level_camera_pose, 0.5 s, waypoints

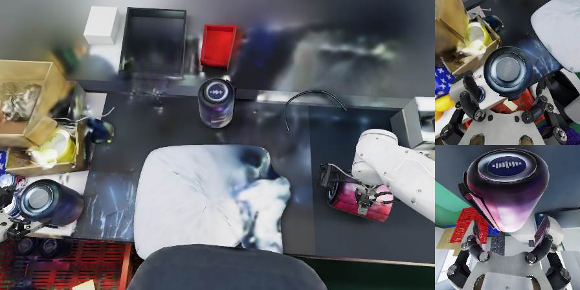R 414 812 170, 32 94 -11, 33 0 95, 120. L -475 761 127, 42 65 64, 83 0 -55, 120. Camera 912, 0 93 36, 100 0 0
R603703292532594489533500595120 L381690282542565564583500445120

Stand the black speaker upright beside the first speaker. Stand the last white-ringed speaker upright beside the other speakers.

R606711291532594489533500594120 L383695284543564564583500445120
